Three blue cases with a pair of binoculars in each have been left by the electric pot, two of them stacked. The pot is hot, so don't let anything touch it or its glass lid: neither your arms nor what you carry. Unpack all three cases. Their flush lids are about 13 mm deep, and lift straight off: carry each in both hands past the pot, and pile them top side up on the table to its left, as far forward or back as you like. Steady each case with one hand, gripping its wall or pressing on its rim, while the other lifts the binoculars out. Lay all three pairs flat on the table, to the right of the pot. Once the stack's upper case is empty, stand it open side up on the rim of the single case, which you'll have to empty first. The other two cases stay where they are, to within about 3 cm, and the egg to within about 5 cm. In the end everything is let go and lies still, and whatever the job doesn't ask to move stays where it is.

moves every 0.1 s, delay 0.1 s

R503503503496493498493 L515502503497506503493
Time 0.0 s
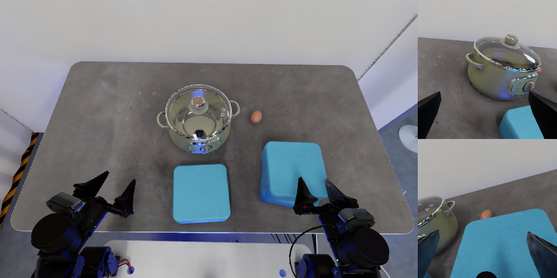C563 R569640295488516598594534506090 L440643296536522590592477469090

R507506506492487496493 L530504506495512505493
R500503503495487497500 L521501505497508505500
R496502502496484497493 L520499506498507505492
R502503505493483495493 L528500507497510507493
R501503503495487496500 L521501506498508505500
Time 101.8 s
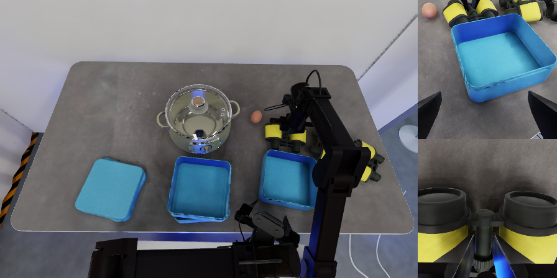C563 R577691358501600505599499487017 L545666279542556572587500450089

R500502500
R500502500
hold
hold
hold
hold
R500501500500500500514
R500501500500500500505
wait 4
R500492500
R500484500
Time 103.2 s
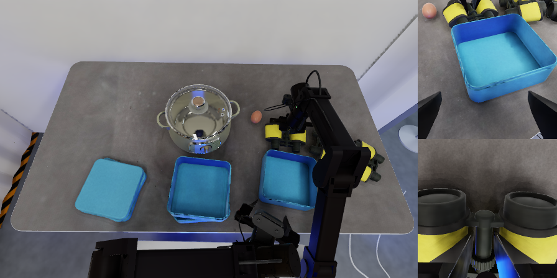C563 R577691359501600506599500487021 L545666279542556572587500450089

R500471499
R500462497
R501462495500500499500
R502466493501500499500
R507466488504500499537
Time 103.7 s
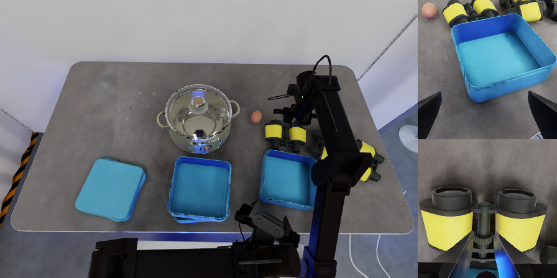C563 R577677360501600508599500487021 L545666279542556572587500450089

R513460484506500499537
R518458483510500498540
R519461481511500498536
R511475489508500498524
R505488498504500499509
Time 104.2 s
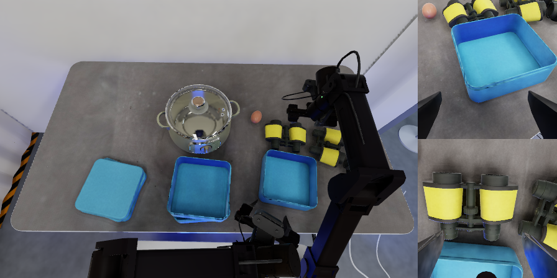C563 R582662352502598518599500487080 L545666279542556572586500450089

hold
hold
R501498499
R501498499
R501498499
R500498499
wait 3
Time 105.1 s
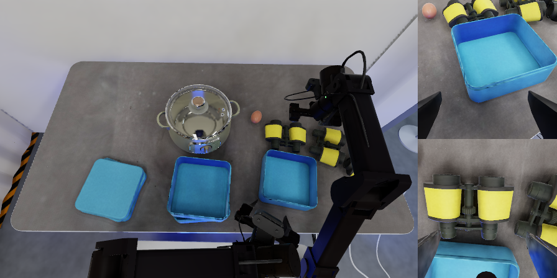C563 R584660352502598521599500487088 L545666279542556572587500450089

hold
hold
hold
hold
hold
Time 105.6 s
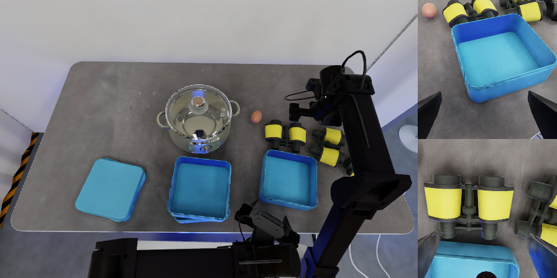C563 R583659352502598521599500487088 L545666279542556572587500450089

hold
hold
hold
hold
hold
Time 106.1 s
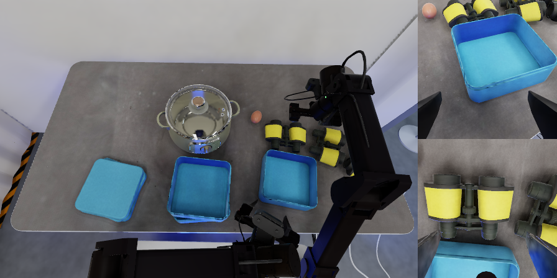C563 R583659352502598521599500487088 L545666279542556572586500450089

hold
hold
hold
hold
hold
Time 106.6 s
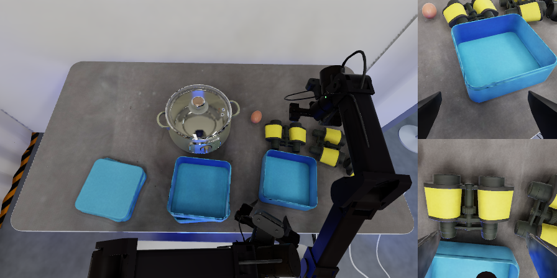C563 R583659352503598521599500487088 L545666279542556572586500450089

done
